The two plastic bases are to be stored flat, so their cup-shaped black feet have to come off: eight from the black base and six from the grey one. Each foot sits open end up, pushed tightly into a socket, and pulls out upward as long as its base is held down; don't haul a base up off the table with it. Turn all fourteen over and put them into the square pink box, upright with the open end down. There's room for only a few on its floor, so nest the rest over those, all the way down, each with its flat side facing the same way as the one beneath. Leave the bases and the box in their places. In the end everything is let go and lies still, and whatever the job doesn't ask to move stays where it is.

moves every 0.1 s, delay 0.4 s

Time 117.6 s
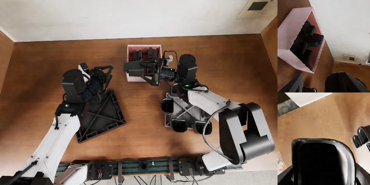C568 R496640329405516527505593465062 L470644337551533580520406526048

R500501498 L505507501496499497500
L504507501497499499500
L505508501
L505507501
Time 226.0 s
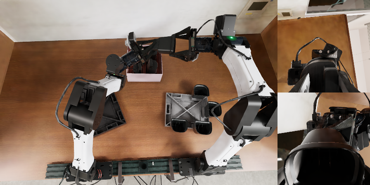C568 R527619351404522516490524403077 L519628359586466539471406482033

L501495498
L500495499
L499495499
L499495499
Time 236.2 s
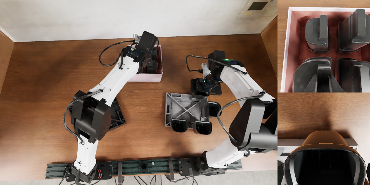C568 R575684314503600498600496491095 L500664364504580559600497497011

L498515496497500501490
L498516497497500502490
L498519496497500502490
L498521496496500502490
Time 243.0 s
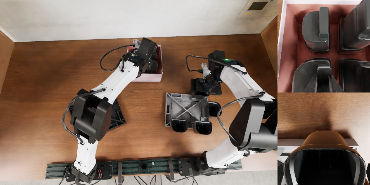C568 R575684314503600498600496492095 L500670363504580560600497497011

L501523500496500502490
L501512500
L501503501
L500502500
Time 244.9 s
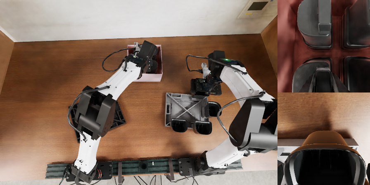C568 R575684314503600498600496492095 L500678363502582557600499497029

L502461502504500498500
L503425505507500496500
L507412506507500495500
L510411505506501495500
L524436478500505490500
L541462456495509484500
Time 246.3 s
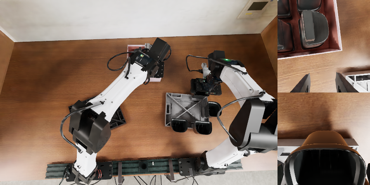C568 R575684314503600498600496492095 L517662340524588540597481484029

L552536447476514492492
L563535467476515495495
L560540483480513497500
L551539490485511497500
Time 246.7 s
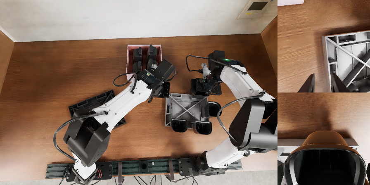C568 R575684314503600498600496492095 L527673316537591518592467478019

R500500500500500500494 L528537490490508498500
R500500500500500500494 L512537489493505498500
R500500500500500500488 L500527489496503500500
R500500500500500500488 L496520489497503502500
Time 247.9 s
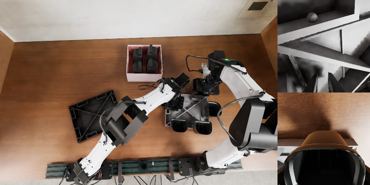C568 R575684314504600498600496492077 L548699304537591483588460475013

L462569475491501519500
L462569475491501519500
L462569475491501519500
L462569475491501519500
R501485507505500500500 L462569475491501519500
R502470515510500499500 L462569475491501519500
R502462515511500499500 L462569475491501519500
R502454514511500499500 L462569475491501519500
R501446512511500499500 L462569475491501519500
R501440511512500499500 L462569475491501519500
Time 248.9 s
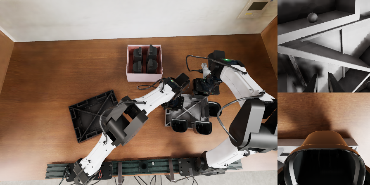C568 R575684314504600498600496492077 L548699304537591483588460475012

R501445504506503502500 L462569475491501520500
R501455495498505505500 L462569475491501520500
R499454496502513513500 L492519492499502504500
R497452500508520521500 L523468509506503488500
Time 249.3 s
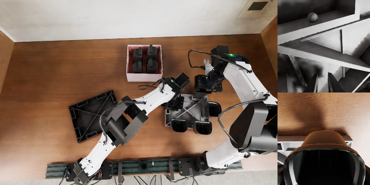C568 R575675316504600501600496491077 L548699304537591483588459475012

R495456500509525527500 L517452504504502490500
R491454500510526530500 L512433502504502492500
R482454501509526533500 L498432508505491490500
R476455502507526534500 L489436518508479487500
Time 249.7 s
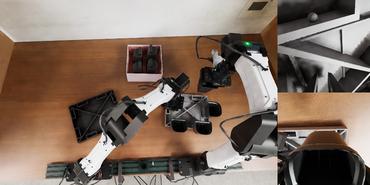C568 R574659315498600501599502486077 L548699304537591483588459475012

R466465503499526537500 L476446518508467483508
R460473503493525539500 L463459520505459482508
R452481502485524539500 L452469515501456480510
R447488501479522540500 L448472510499456478507
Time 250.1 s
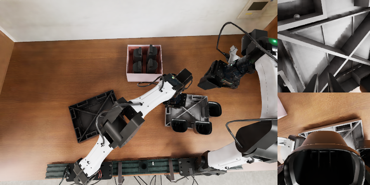C568 R572648316473596509588528462077 L549688306543589488586455476012

R444494500472521539500 L445475508498458474509
R440497498467519539500 L444477509498459472506
R440498495463517536500 L440481511498463470509
R442497494460516534500 L439483512498466469507
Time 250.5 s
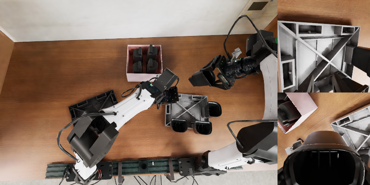C568 R560640318445583513563551441077 L541675312563576516577436501024

R444497494458515531500 L437483512500470469509
R447496494457515529500 L437482510501474469506
R448496492456513526500 L436483509504477471509
R449494489453512524500 L436484507505480473507
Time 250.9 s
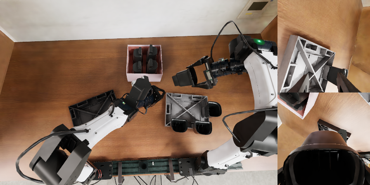C568 R542637319422563502534546418077 L524667318572551547546414523035

R455491486463509519500 L440482499507483475505
R461488484472507514500 L444481494509484476500
R471488484479505510500 L473479488507489480500
R476487485483503507500 L499479485505492484500
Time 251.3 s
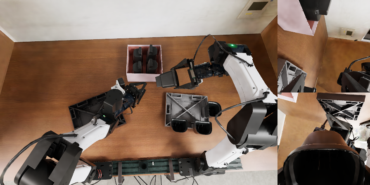C568 R526636320409541492516519403077 L503660325567521572507403522046

R483494488485502505500 L516484491502494490500
R486501489487502503500 L523493496499496495500
R492498490490502503500 L512497501498495497500
R497494489492501503500 L504495504500496498500
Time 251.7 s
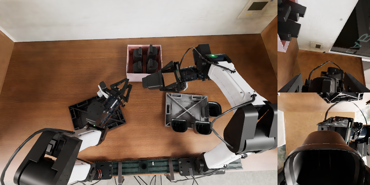C568 R514637321405529490511502401077 L489650325556494583480402507049

R500491490495500503500 L499494504501497498500
R500491491498500504500 L500495502
R500491491499500504500 L501495501
R500491491499500504500 L501494501
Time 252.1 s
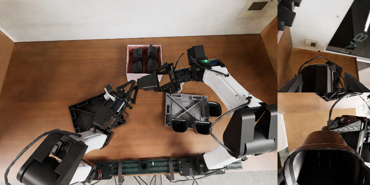C568 R509639321404527490509493401077 L495648322554492584475403507049

R500492493499500503500 L501495501
R500495496 L501496500
R500498498 L501497499
L501498499
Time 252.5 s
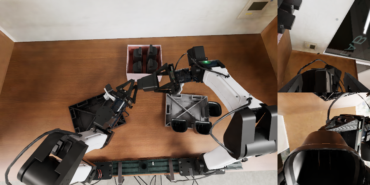C568 R509638320404526490508490401077 L495648323552492585475403506049

L501498500
L500498500
L500498500
hold
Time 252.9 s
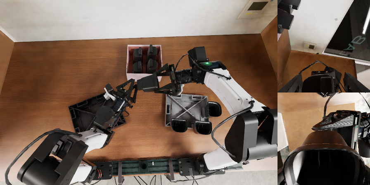C568 R510636319404524489508489401077 L495647323552491585474404506049

hold
L506495499498500499500
L512490499496500498500
L513490499496499498483
L509490501499498498483
L503497501499498499491
hold
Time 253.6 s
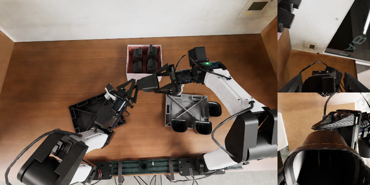C568 R510636319403524489508489401077 L497648323553494585475404508049

L499501501
hold
hold
hold
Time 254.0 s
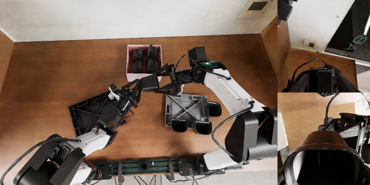C568 R510636319403524489508489401077 L500645323552494585473404510033

hold
L500498500
hold
hold
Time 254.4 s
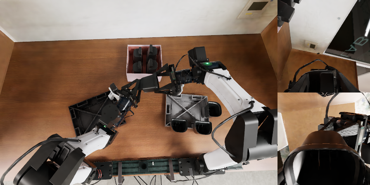C568 R510636319403524489508489401077 L500646323552495585473404511033

hold
hold
hold
hold
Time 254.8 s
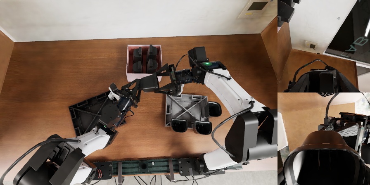C568 R510636319403524489508489401077 L500646323552495585473404511033

L500500500500500500467
L500500500500500500467
L500500500500500500489
L500500500500500500490
L500500500500500501490
R500501500501499500514 L500500500
R500501500501499500514
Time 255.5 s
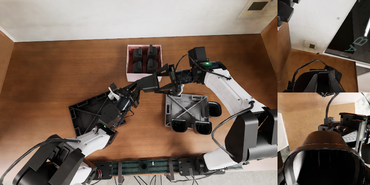C568 R510636319404524489508489401077 L500645323552495585473404511011

R500500501501499500509
hold
hold
R500500503
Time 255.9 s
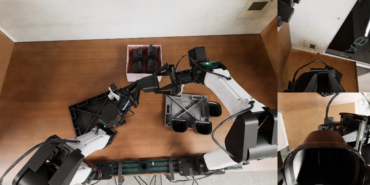C568 R510636319404524489508490401085 L500646323552495586473404511011

R508497508500501500506 L489503501501499502490
R516494512500502500506 L478507502501499504490
R526502505514500494500 L483504525501496515490
R533512496527498488500 L493503546500494526490
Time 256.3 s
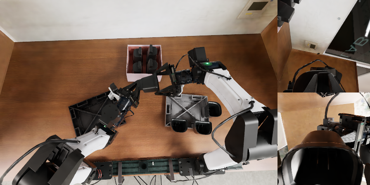C568 R510636318404524489509490401090 L500646323552495586473404511011

R537520492542493481500 L502489558503495533490
R539521489551490475500 L500479562506495536490
R543524486552487470496 L494482559505495540490
R547529485549486467500 L491484558504495543490
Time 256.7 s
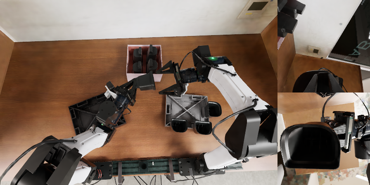C568 R514635318404527490508490401095 L496648328549502587482403513011

R553533488546484463500 L490485558504497546490
R557536489544482461500 L491486559504499547490
R562537490540480458500 L493492557503501548490
R566537489536478455500 L495497554502502549490
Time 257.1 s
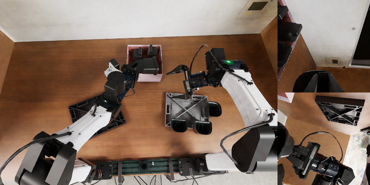C568 R525639312414550501518534408093 L499641346543518588518402512011

R571536487531476452494 L499506550500504549490
R575535485526475451494 L503512547500506549490
R578533482520474449500 L504519542498508549490
R579531478514473448500 L505524537497509549490
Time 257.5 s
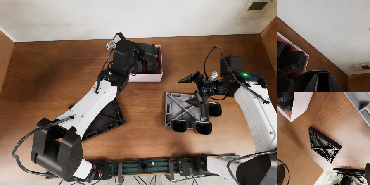C568 R540650307436574519548558434092 L500634364533535588560420510011

R573527474507473450500 L504525529497510546490
R568523472502474453500 L501523523497510542490
R547526478499480465500 L497526515498507530490
R529531483497487477500 L496528510499504519490
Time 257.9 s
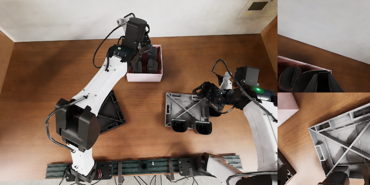C568 R563662302470590533584541464086 L501635378518550585590457506011

R514526487495493488500 L496526505499501511490
R508517489495497493500 L497526503498500507490
R507509493497499496500 L498529501496499506490
R505509493498501497500 L499526501496499504490
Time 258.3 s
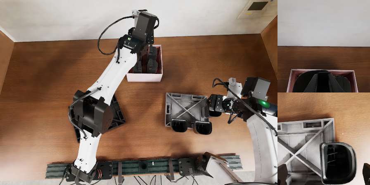C568 R584670296500593536599505487086 L503639384508555583600492496011

R504509494498501498500 L499525501496499504490
R504509494498502499500 L499525501496499503490
R503506495 L499524501497499503490
R502503497 L500519501497499502490
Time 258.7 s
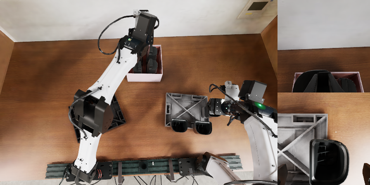C568 R586673295505594534600498493086 L502639385506554584600496495011

R501502498 L500511500
hold
L500497500
L500496500
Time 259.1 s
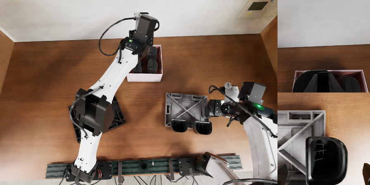C568 R587675293506594533600497492086 L502644385504556583600499496011

L500496500
L500496500
L500496500
L500496500
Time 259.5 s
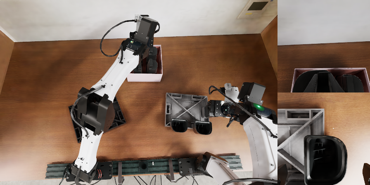C568 R587675293506594533600496491086 L502646385503557582600500496011

L500496500
L500496500
L500496500
L500496500
L500496500
L500496500
L500496500
L500496500
L500496500
R500509500499501500500 L494490505503500499490
R501518500498502501500 L487485510506500499490
R500525499498502501500 L487486509506500499490
R499529499497502501500 L489491505503501500490
R499525498497501501500 L491515499502501500490
R499519498 L495533496504501499490
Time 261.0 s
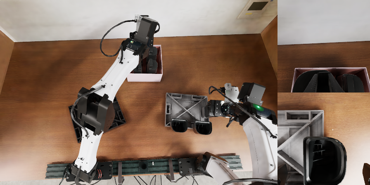C568 R587676293507594534600496491086 L502646385504557582600499496011

R499512498 L496539496
R499508498 L497534497500502501490
R499506498 L498514500
R499505499 L497511499
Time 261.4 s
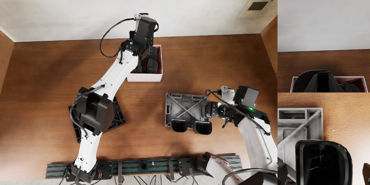C568 R587683294507594534599496491086 L502645387505550586600496496011

R499505499 L496509498498501502490
R500504500 L497508498
L497507498
L496507499
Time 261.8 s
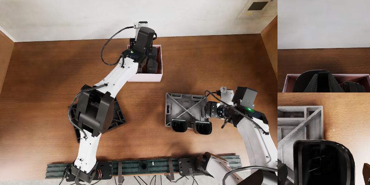C568 R587685294507594534599496491086 L502653387506548588600495496011

L497507498
L497505499
L498502500
L498499500
